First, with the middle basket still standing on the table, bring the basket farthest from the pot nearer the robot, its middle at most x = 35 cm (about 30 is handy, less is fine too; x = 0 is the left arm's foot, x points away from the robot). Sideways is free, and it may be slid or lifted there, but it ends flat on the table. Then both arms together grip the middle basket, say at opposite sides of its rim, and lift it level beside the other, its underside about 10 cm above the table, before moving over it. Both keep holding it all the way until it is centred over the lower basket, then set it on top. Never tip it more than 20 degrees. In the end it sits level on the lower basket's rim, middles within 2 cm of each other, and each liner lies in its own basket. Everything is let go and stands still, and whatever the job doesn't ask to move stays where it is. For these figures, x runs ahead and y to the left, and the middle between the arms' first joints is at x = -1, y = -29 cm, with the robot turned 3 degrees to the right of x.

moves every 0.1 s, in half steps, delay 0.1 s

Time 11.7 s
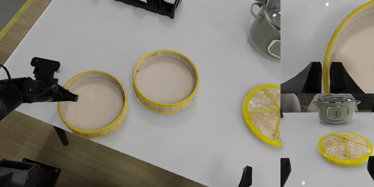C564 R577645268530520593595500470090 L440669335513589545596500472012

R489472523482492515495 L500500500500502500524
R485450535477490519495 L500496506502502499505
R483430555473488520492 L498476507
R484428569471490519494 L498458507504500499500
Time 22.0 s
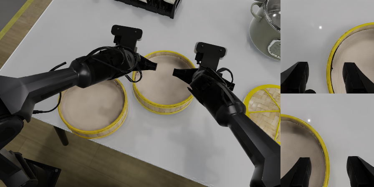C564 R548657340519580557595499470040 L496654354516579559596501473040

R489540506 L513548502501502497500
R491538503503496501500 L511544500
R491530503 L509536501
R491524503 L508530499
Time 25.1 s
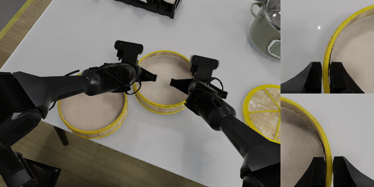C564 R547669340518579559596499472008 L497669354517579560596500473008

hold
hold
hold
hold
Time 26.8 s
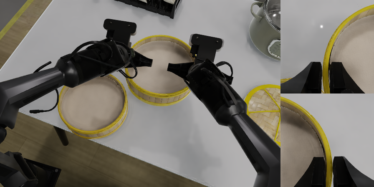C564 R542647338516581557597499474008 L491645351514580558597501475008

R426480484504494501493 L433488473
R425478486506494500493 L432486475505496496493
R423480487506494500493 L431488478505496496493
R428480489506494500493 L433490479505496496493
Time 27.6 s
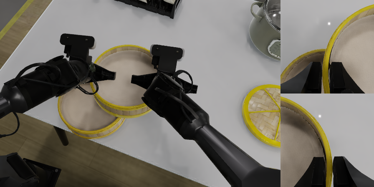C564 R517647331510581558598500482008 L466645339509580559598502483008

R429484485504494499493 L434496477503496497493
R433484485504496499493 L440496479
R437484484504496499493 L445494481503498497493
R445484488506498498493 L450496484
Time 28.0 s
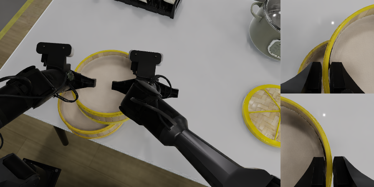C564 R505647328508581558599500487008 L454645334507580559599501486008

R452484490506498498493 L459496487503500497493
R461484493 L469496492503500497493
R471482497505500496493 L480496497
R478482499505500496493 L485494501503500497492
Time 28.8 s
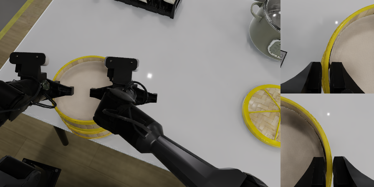C564 R493647324505581558600500491008 L441645328505580560600501490008

R489484500 L498496505503502497493
R492482503 L501496508
R498480505506502498493 L506494511
R502482506505502496493 L511494513
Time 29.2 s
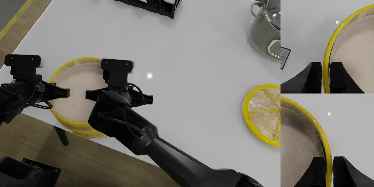C564 R490647323505581558600501491008 L438646327504580560600501491008

R504482505505502496493 L513494512
R505482507505502496493 L513494512
R505482507505502496493 L513494512
R504484505 L513496512
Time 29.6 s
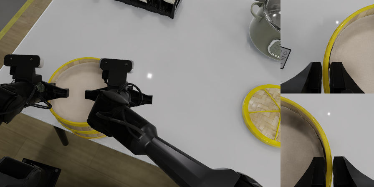C564 R490647323505581558600500491008 L438646327505580560600501491008

R501486504 L510496511
R499492503 L507498508
R498496501 L505498507
L504498505
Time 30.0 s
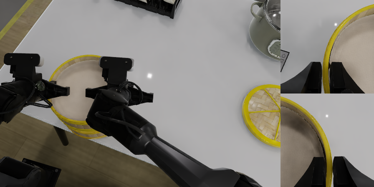C564 R491646324507580560599498490008 L439645328506579561600500490008

hold
R496498499
R496498499
R496498499
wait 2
R496506499 L500508500
R496514499 L500518500
R496522499 L498526501
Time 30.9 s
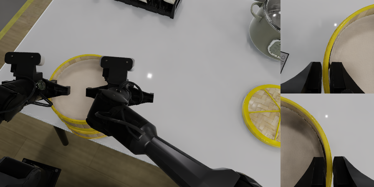C564 R491646324508580560599498489008 L440645329507579561599500489008

R494526500 L497532499499500498492
R493526498500498500493 L497530499
R493522498 L496526499499500498493
R493516498 L495520498
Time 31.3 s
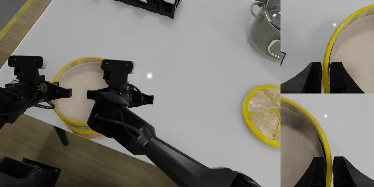C564 R492649324509580560599498489008 L440648329508579561599499489008

R493516498 L495520498
R493516498 L497520497
R495518498502498499493 L497522497499498498492
R493514498 L497518497
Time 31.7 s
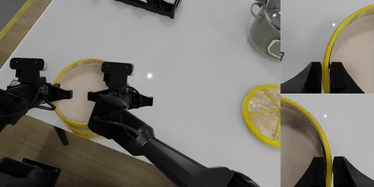C564 R492651324509580560599497489008 L440651329508578561599498489008

R493510498 L496514495
R493508498 L494510496
R493506498 L494508496
R493506498 L496508495
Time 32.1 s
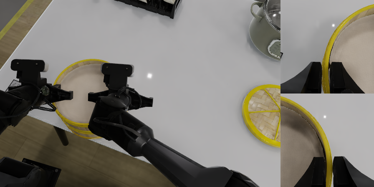C564 R492652324509579560599497489008 L440652329509578562599498489008

R495506498 L496508495
R495504498 L496508495
R495504498 L496506495
R497502499 L498508494
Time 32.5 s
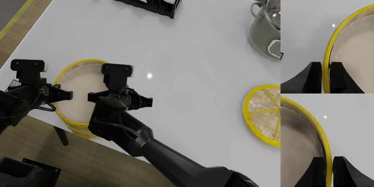C564 R491652324509579561599497489008 L440652329508578562599498488008

L498508494
L498508494
L499506496
L499506496
L499506496
L499506496
L499504496
L499504496
L499504496
L499504496
L499504496
L499504496
L499504496
L499504496
L499504498
R499502498498500501534 L499504496498500501533
R500502500498500501534 L499504496500500500533
R502500499499500498524 L500498500501502502524
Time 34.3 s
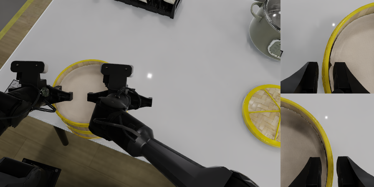C564 R490652325507579561600499490026 L439654328508579560599497490026

R507502495499504496505 L502484512505504502505
R508502497 L503482514507504502500
R510502499 L502482512507504502500
R508502499 L501488508505502502500
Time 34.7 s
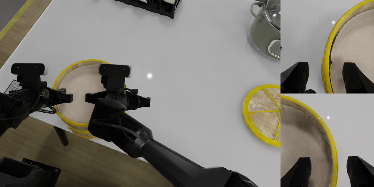C564 R489652324506579561600499491040 L439654327508580560599497490040

R506480500500502500500 L500470506
R504458501503498501500 L499452504
R509424495505494502500 L489426500501504504500
R517394488507492502500 L479406495501506504500
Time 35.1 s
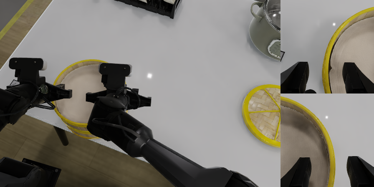C564 R490650324507579561600498491040 L439649329508579561599498489040

R524396483507492502500 L473410490501506502500
R527410482505492502500 L471424489
R519448489503494503500 L483456489
R509474497 L495480491
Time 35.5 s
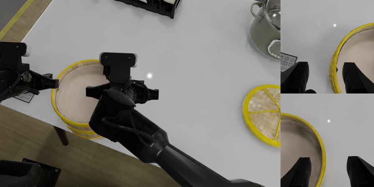C564 R493635321504577564600499495040 L435635329508579561599500487040

R504492501 L504494494
L503496497
L503494497
L506494498
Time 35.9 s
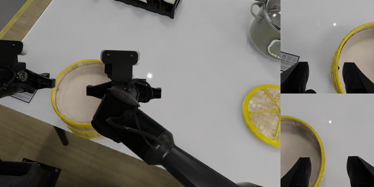C564 R494633321503577564600500496040 L434634328508579560599500486040

L504496499
L502496499
hold
hold
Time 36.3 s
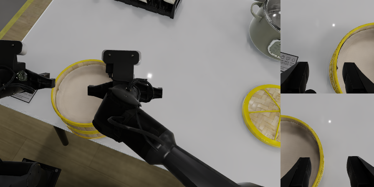C564 R495633321503577564600499495040 L434634328509579561599499486040

hold
hold
hold
hold
hold
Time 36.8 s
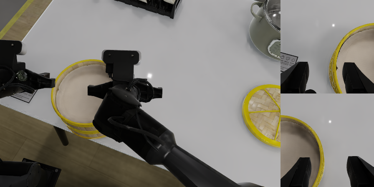C564 R494633321503577564600500496040 L435634328509579561599499486040

hold
hold
hold
hold
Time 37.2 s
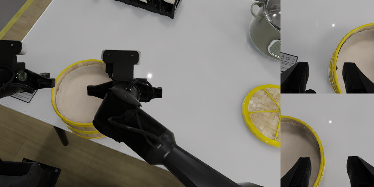C564 R494633321503577564600500496040 L435634328509579561599499486040

hold
hold
hold
hold
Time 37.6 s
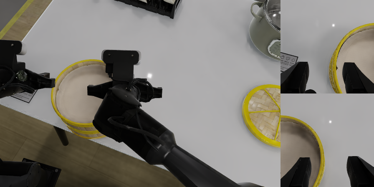C564 R494633321503577564600500496040 L435634328509579561599499486040

done
